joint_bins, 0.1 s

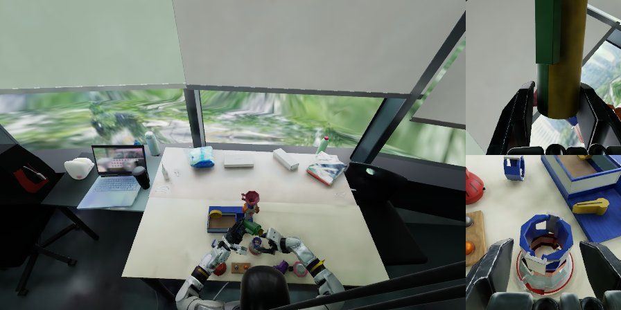R joints -44 -51 42 4 40 17 46, 307 -36 69, 22 84 -50, 97 -26 -1, 54. L joints -26 34 -26 -1 28 -26 23, 326 32 228, 60 -58 55, 7 -65 -75, 29. Camera -73 66 1016, 70 4 -71, 6 -100 0

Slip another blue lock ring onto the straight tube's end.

128 129 128 128 128 128 127 172 128 128 128 128 128 128 128 0
